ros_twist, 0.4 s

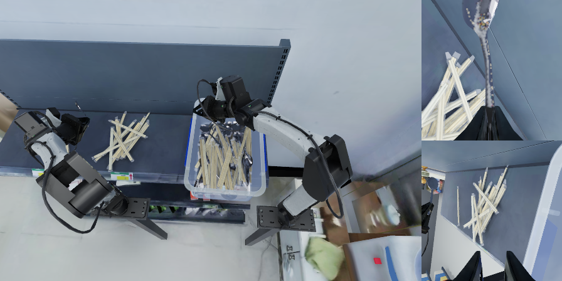R 306 35 228, 29 79 -54, 20 -60 -77, 20. L 270 457 176, 84 -13 -53, 44 -42 79, 7. Camera -176 -38 884, 49 3 -87, 7 -100 1

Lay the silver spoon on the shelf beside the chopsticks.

right_twist: {linear: {x: -0.005, y: -0.044, z: -0.040}, angular: {x: -0.60, y: -0.23, z: 0.27}}
right_gripper: {position: 0.020}
left_twist: {linear: {x: -0.025, y: 0.087, z: -0.065}, angular: {x: 0.55, y: 0.39, z: -0.15}}
left_gripper: {position: 0.000}
